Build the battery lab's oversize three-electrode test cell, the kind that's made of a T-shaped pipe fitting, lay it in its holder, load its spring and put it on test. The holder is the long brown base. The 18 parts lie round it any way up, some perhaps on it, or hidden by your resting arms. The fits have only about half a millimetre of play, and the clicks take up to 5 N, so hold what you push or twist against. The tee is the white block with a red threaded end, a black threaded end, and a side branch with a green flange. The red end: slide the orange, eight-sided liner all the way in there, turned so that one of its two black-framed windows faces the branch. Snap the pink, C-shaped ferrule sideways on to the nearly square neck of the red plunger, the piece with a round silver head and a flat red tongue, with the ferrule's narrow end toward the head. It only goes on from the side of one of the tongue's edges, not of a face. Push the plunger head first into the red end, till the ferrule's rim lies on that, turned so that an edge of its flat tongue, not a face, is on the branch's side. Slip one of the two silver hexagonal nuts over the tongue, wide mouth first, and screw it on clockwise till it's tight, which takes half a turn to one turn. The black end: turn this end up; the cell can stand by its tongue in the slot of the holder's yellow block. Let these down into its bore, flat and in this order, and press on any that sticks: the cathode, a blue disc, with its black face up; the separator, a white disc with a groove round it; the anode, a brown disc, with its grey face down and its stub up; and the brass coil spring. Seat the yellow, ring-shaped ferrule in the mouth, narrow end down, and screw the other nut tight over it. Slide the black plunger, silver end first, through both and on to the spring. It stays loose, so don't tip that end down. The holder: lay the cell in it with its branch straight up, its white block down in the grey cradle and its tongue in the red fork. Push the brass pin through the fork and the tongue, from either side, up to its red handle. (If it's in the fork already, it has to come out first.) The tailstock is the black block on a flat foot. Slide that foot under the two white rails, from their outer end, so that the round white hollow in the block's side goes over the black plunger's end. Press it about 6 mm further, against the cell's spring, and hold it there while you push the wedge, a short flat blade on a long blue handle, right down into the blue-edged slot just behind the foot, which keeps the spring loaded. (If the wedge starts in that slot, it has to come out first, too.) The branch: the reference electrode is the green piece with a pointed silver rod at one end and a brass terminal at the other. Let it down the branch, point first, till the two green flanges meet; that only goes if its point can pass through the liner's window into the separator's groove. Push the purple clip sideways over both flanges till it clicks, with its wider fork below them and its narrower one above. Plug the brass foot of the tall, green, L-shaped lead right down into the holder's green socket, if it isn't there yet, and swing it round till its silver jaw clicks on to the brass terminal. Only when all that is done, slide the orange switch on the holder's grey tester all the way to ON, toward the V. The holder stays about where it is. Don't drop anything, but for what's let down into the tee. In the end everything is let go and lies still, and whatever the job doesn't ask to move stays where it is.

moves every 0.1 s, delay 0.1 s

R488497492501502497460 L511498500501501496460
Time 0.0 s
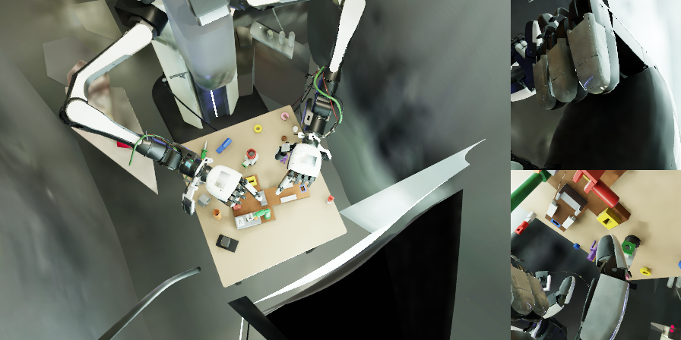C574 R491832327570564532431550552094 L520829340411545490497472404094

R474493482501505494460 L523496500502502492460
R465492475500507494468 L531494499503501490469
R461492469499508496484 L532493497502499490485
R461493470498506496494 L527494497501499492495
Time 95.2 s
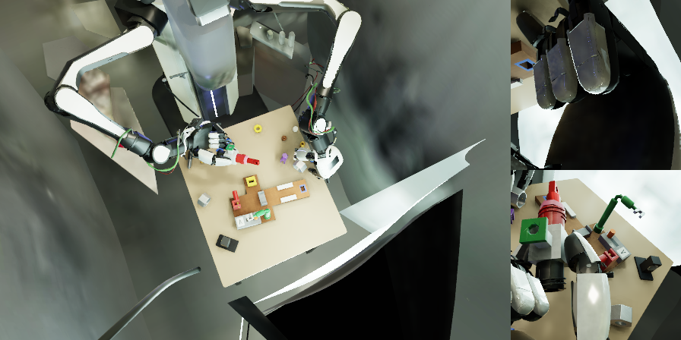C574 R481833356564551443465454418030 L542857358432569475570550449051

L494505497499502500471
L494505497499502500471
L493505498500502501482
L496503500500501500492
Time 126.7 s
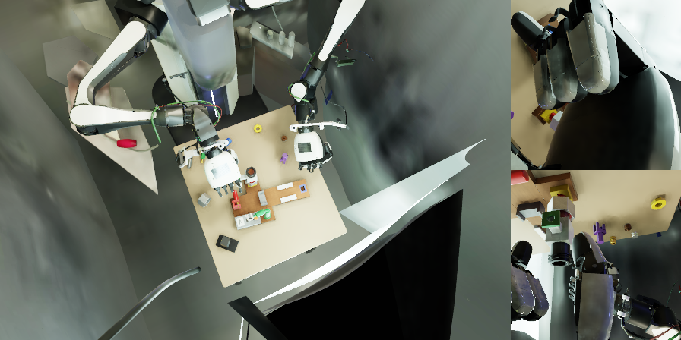C574 R485829340572567516479499598046 L552848361496600499491498400037

R495495499 L502509503500504492500
R498499501 L504510503500504490500
R499501502 L504511505501503490500
R500501502 L500511503501503494500
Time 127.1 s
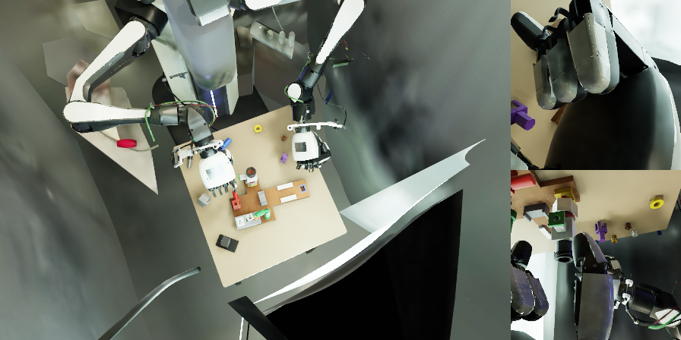C574 R482827339572567515480499598046 L553851362508600499486500401037

L498509501500502496500
L498509501500501497500
L497509500500501497500
L497509500500502496500
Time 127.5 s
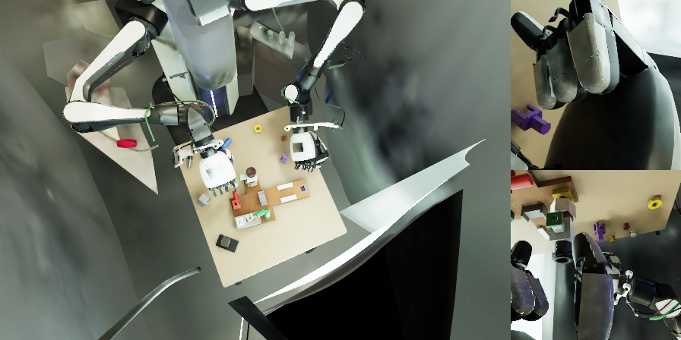C574 R482827340572567516480498598046 L553855363514599498484501401037

L497507500
L497504500
hold
hold
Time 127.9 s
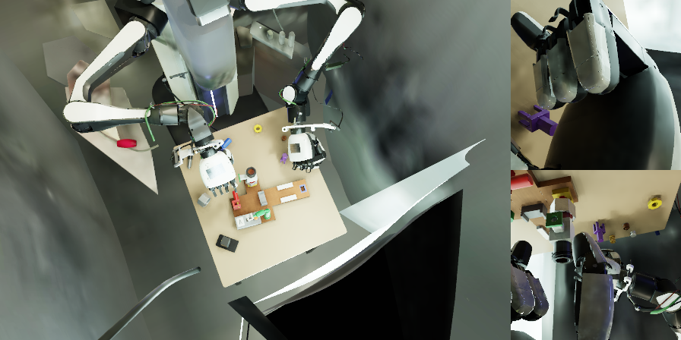C574 R482827340572567516480498598046 L553857363517599498482501402037

hold
L498504499
L495507499500501500500
L493509499
L493509499500502500500
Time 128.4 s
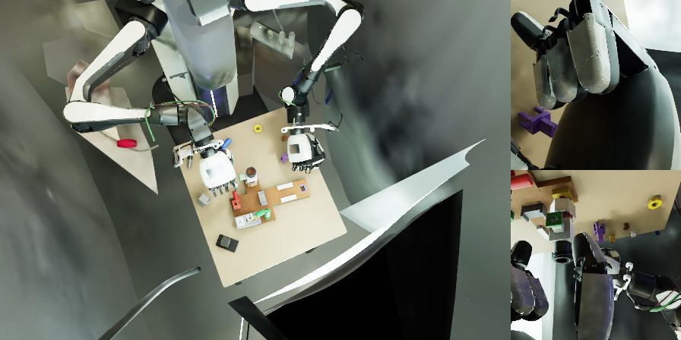C574 R482827340572567516480498598046 L552858362517598498482501402037

L495507499
L496506500
L495507501
L495507501
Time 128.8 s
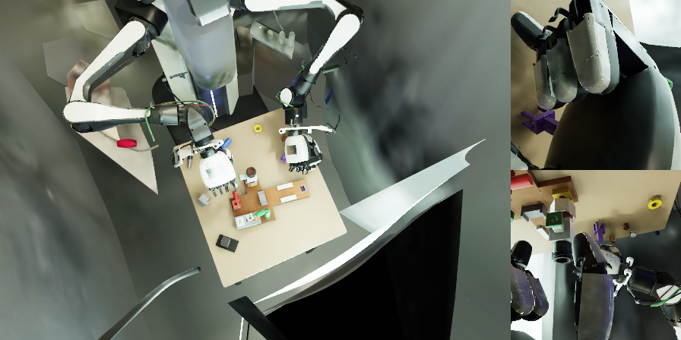C574 R482827340572567516480498598046 L550860362518598497481501402037

L496505501501501500472
L498502500501501500472
L499501500500500500483
hold
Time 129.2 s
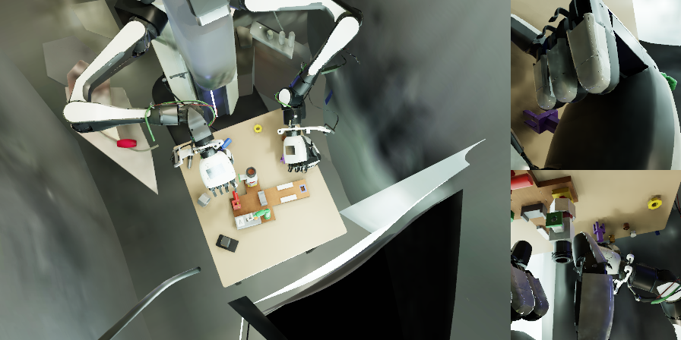C574 R482827340572567516480498598046 L549861362518598498480501402015

hold
L499502501
L498502501
L498502501
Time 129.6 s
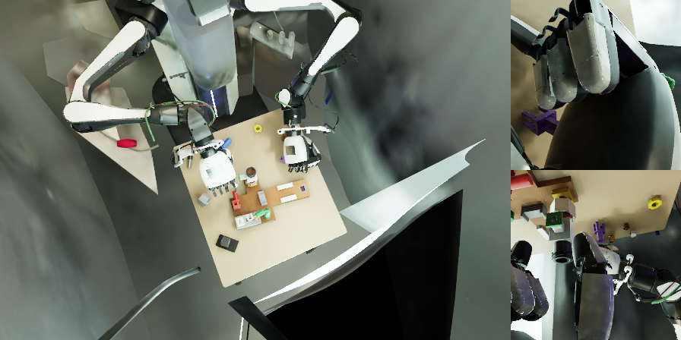C574 R482827340572567516480498598046 L550861362519598496480500402009

L499502501
L499502501
L499501501
hold
L499501501
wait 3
L500501501501500500514
L500501501501500500514
L499501500500500501508
L500501500500500501506
L500501501500500500505
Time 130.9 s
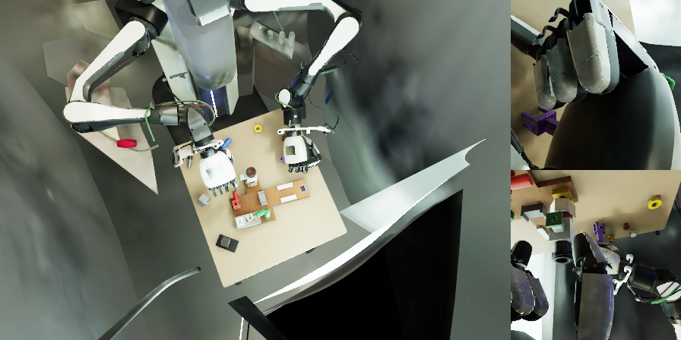C574 R482827340572567516480498598046 L550861362519598496480500402013

L500500501500500500505
L500500501500500500505
L500501500
L499502501
L499502501
L499502500
